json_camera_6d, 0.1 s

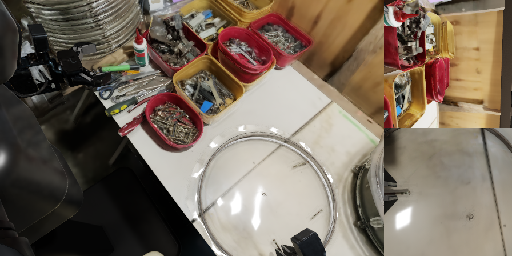R 240 329 642, -22 1 98, 89 -41 20, 11. L -234 -190 685, 84 -34 42, 50 78 -38, 107. Camera 761, 0 -43 -90
{"right": {"position": [0.240, 0.329, 0.642], "rotation": [-0.398, -0.914, -0.084, 0.891, -0.407, 0.203], "gripper": 0.011}, "left": {"position": [-0.234, -0.190, 0.685], "rotation": [0.201, -0.531, -0.823, 0.503, 0.777, -0.379], "gripper": 0.107}}

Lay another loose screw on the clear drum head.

{"right": {"position": [0.241, 0.322, 0.632], "rotation": [-0.400, -0.913, -0.087, 0.891, -0.409, 0.197], "gripper": 0.011}, "left": {"position": [-0.234, -0.190, 0.685], "rotation": [0.201, -0.531, -0.823, 0.503, 0.777, -0.379], "gripper": 0.106}}
